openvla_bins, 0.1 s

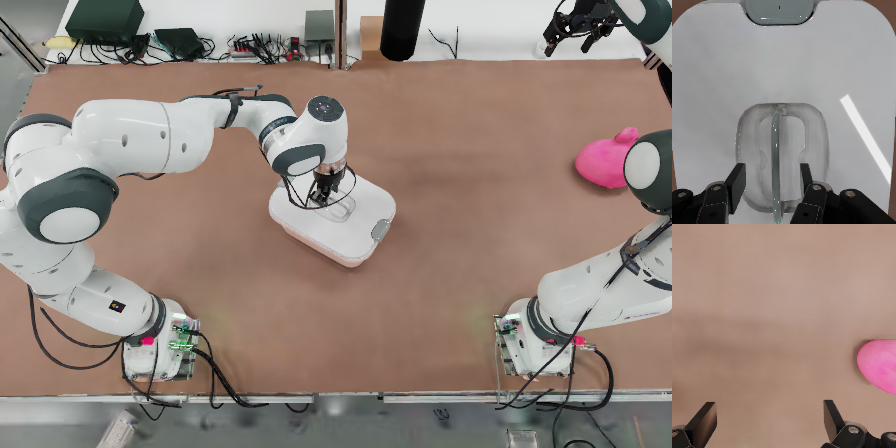R 556 -413 948, 1 47 88, 99 -13 6, 86. L -17 -77 1066, -1 41 91, 53 -77 35, 47. Camera 1144, 0 -41 -91

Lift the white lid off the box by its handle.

128 128 128 128 128 128 255 128 129 129 128 128 128 140
